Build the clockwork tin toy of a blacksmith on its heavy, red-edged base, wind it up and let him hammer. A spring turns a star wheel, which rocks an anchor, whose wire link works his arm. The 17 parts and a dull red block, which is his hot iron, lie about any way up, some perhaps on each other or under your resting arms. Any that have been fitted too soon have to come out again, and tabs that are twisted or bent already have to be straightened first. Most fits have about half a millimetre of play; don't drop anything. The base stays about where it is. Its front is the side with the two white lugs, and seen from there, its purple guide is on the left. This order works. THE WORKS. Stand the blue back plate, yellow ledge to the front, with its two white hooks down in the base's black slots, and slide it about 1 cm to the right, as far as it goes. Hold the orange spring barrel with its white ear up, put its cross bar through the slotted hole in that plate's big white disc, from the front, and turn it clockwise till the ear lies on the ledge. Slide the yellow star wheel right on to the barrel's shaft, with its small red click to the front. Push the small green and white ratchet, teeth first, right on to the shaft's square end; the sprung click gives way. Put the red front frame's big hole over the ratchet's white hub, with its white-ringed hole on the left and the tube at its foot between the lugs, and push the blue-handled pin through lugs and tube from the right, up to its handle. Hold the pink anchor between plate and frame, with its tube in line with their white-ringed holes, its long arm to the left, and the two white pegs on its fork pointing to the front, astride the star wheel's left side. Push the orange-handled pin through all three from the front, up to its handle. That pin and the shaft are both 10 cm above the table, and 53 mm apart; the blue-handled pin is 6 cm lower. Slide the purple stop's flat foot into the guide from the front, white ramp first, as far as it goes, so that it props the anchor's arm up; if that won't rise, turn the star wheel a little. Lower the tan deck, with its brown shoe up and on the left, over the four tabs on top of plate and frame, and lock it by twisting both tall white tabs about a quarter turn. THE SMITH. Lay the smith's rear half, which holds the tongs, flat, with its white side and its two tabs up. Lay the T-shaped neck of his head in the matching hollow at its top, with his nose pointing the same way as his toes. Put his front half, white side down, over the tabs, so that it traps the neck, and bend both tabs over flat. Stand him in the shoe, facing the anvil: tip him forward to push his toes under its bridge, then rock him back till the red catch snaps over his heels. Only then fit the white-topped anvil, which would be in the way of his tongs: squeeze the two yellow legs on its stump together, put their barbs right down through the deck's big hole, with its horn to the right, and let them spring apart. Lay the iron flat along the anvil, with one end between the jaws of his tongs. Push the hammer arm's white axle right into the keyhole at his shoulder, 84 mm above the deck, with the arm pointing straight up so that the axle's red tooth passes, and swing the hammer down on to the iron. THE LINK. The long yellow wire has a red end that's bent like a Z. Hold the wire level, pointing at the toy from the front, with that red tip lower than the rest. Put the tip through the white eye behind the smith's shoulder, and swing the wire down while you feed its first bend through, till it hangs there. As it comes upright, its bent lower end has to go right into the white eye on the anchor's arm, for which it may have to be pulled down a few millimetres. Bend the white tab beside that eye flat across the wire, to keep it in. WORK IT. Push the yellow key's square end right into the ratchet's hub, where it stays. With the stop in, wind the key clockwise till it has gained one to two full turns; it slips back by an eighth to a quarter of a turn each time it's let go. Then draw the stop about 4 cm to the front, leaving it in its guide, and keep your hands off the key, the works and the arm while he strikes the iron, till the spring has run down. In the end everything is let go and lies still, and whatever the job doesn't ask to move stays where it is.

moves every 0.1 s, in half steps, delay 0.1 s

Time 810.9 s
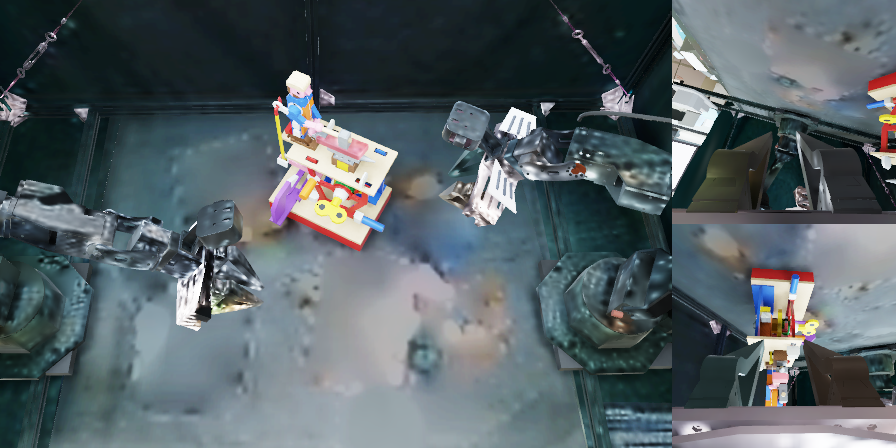C563 R542688362441576528459502409037 L477690321577562486496526596021

L435498525520508523500
L436498526520506523500
L457502522513504518500
L466504522511500514500
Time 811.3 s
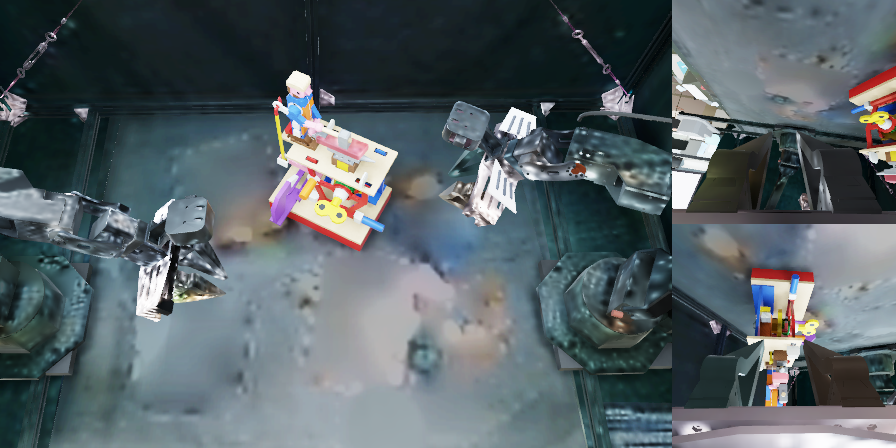C563 R542688362441576528459502409037 L465688323569571489500516599021

L472504522510500513500
L473504521508500511500
L477506520508498511500
L481506518507498510500
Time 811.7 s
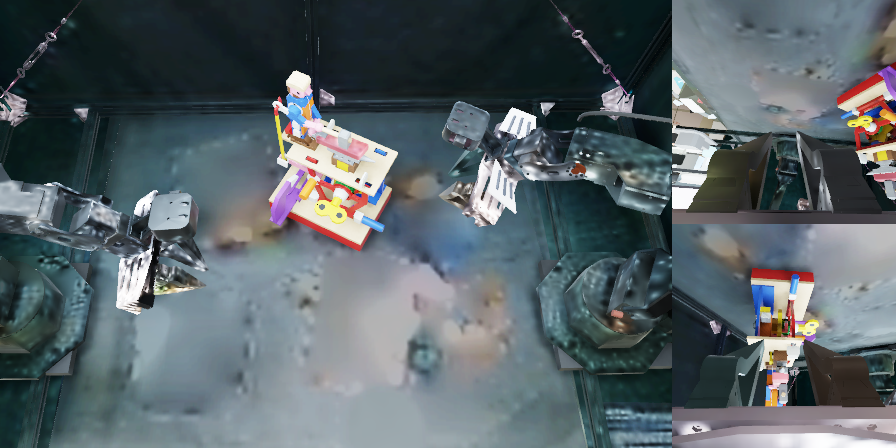C563 R542688362441576528459502409037 L459687326566575492500510599021

L486508514506500509500
L489510514504498510500
L490508513504498510500
L490508513504498510500
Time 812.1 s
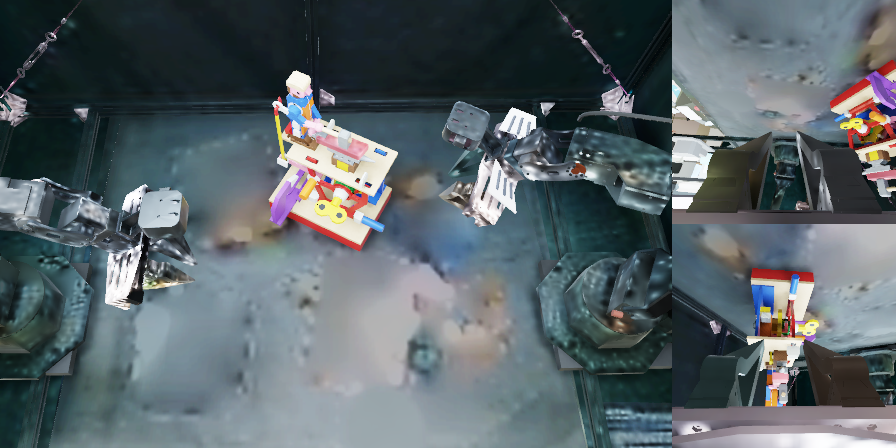C563 R542688362441576528459502409037 L456687328563577495500507600021

L493506513504498507500
L499506510503498506500
L504508507
L506510506
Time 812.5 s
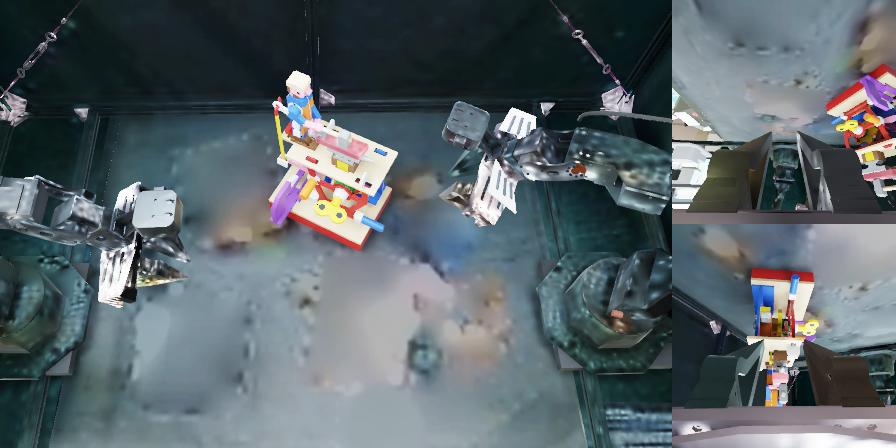C563 R542688362441576528459502409037 L454686328562579496500505600021

L506510506
L506510506
L507508504
L506502503
